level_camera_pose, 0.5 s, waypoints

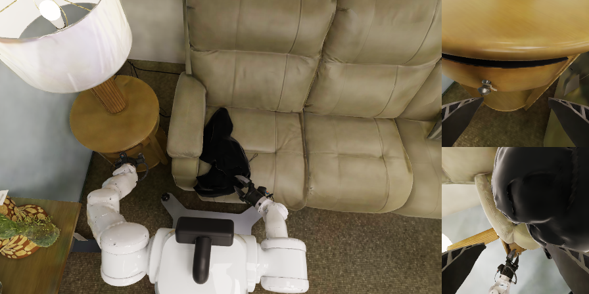R 95 1319 322, -68 28 68, -5 90 -43, 86. L -461 1372 476, -17 72 67, 94 -8 33, 86. Camera 1310, 1 93 37, 100 -2 0
R524830331432528568495590457086 L385843369483572567594492533086

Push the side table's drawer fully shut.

L384842374482571568594491534086
